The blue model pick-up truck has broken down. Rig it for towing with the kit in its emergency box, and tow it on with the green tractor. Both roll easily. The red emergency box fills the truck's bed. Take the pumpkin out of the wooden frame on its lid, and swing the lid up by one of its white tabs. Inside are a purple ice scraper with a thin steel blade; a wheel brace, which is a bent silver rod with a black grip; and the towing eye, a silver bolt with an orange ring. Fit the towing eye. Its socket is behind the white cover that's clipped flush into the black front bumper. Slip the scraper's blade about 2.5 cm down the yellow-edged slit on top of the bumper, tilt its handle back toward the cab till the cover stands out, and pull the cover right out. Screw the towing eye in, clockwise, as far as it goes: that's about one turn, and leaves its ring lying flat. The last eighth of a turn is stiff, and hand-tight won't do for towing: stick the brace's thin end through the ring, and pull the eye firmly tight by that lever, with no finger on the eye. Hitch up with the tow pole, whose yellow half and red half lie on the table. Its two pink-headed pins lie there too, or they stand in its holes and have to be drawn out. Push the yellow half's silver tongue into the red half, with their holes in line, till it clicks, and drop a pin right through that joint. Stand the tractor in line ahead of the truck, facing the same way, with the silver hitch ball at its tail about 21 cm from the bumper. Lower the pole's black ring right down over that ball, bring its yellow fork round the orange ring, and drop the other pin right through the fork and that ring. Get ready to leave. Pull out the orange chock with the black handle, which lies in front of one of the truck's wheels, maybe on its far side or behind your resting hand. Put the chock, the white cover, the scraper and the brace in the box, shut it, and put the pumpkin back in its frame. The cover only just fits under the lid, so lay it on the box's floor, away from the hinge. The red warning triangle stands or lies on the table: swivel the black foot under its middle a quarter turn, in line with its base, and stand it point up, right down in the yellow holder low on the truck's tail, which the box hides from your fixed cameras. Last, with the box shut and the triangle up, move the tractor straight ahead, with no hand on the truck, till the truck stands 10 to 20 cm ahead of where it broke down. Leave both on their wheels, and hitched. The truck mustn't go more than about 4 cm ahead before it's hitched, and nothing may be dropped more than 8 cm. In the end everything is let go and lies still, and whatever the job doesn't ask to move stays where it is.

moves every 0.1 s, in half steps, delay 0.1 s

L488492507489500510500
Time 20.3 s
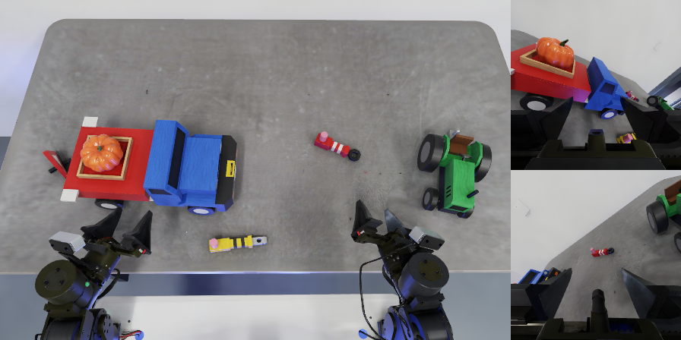C566 R561681311482527595580560499089 L440676307538520590584451476088

L477482513479500522500
L471470522475502527500
L470472524473506530500
L468474527471506529500
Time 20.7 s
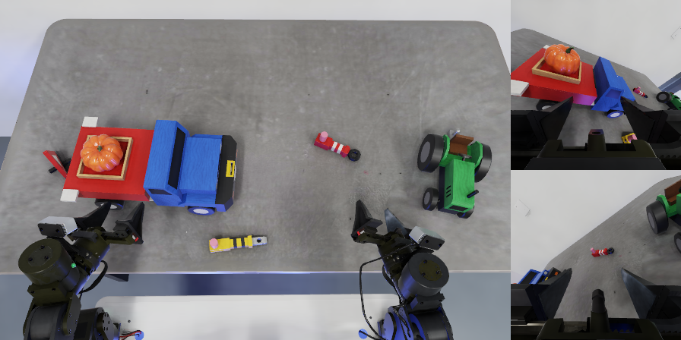C566 R561681311482527595580560499089 L435672310533538587589458484088

L468472531471506529500
L463472538471502529500
L457470544470500531500
L460474543471498529500
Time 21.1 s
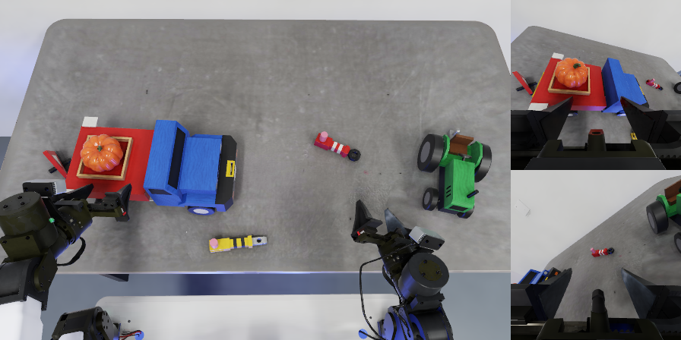C566 R561681311482527595580560499089 L428665318526558577595472489088

L467480536474498526500
L477490523478498519500
L481492518479500517500
L482492517480500516500
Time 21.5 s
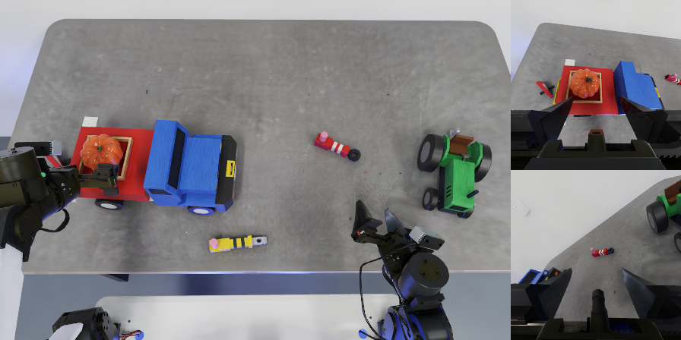C566 R561681311482527595580560499089 L423661325515573567599485494088

L483492518481500514500
L488496511485500512500
L490498508486502510500
L490496508486502510500
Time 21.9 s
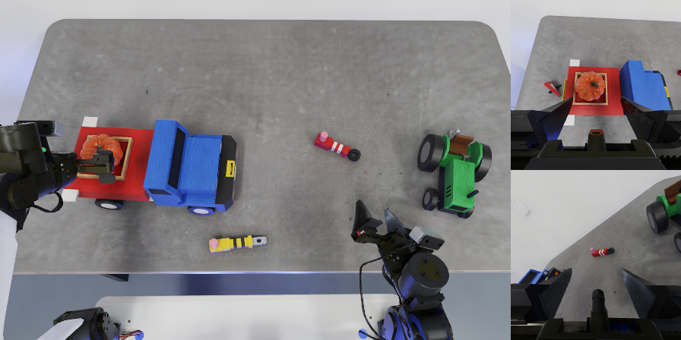C566 R561681311482527595580560499089 L420660328509580559600492495088

L491496511486502510500
L492498509486502510500
L492498509485502509500
L494500506489502505500
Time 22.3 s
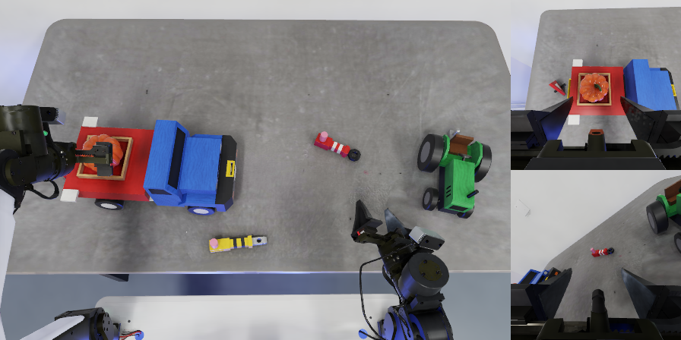C566 R561681311482527595580560499089 L419659330505585552600497495088

L497502501495500504500
hold
hold
hold
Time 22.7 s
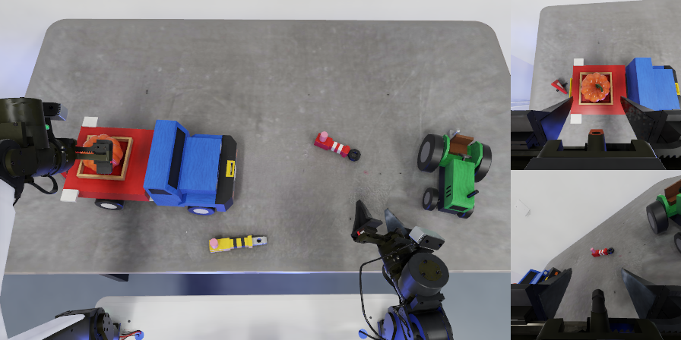C566 R561681311482527595580560499089 L418659330503587549600499495088

hold
L497524515
L497548529498500499500
L496560538
L496554538
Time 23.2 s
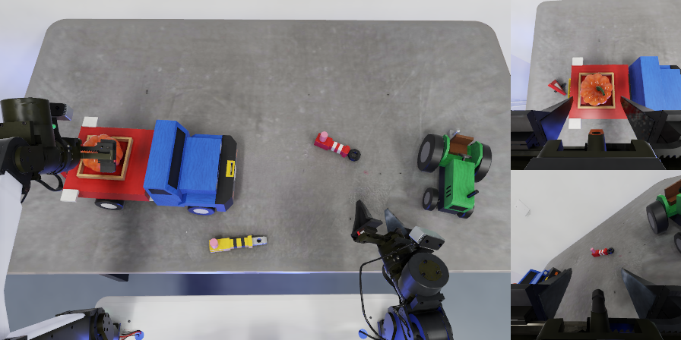C566 R561681311482527595580560499089 L418665334503588548600499495088

L498550537
L501546532
L502530523
L501512510
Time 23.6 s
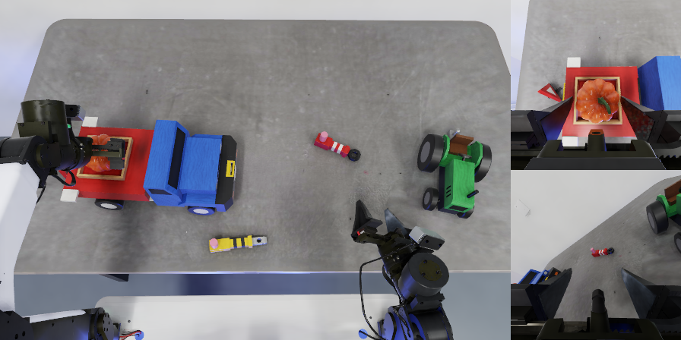C566 R561681311482527595580560499089 L418674339504588548600499494088

L499502504
L500502500500500500470
L500502500500500500470
L500502500500500500480
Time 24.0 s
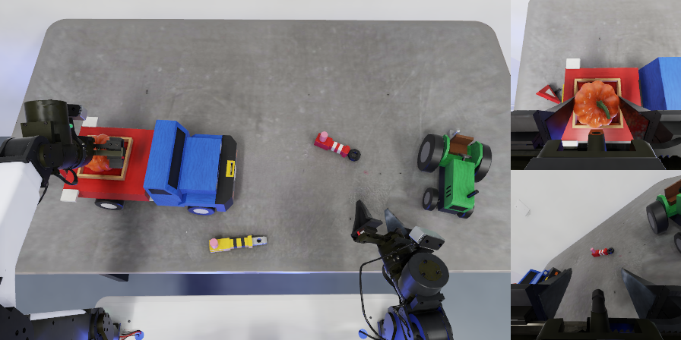C566 R561681311482527595580560499089 L418675340504587548600499494078

L500502500501500498481
L500502500501500498482
L499502502500500500482
L500466500
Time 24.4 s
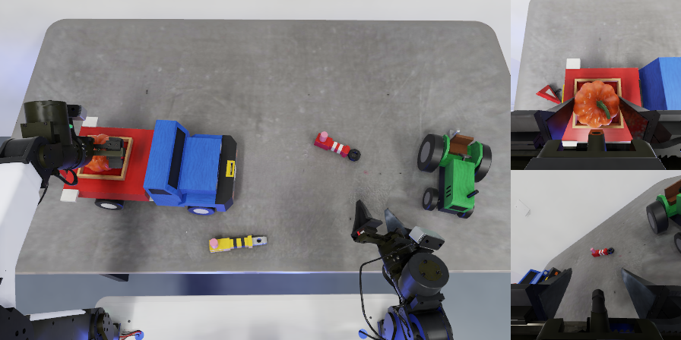C566 R561681311482527595580560499089 L418675340504587549600499494077

L500432500
L500446500
L502484494
L502502494
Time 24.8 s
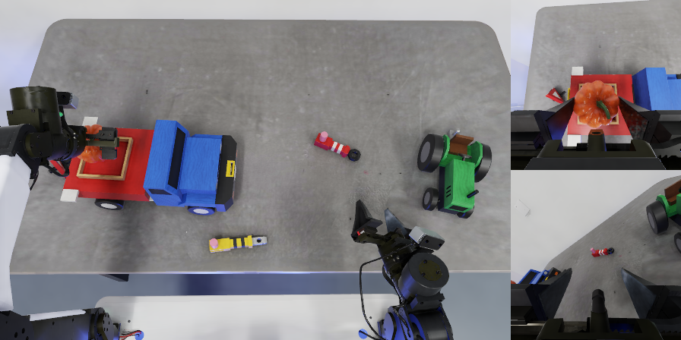C566 R561681311482527595580560499089 L417666341504587549600499494077

hold
hold
hold
L481490521501500498490
L462482544504498498490
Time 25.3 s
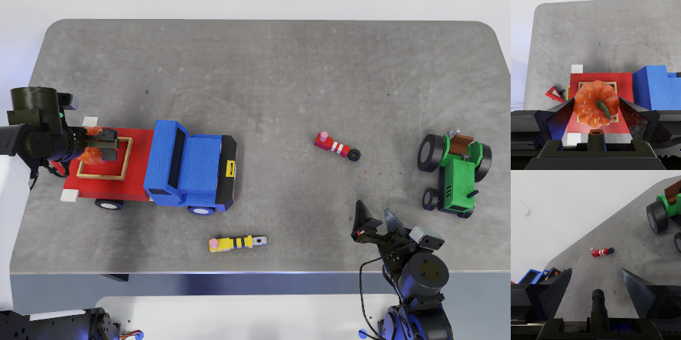C566 R561681311482527595580560499089 L417666341504587548600499495077

L454480551505498496490
L455488550
L451498549502504501490
L450504546501506503490
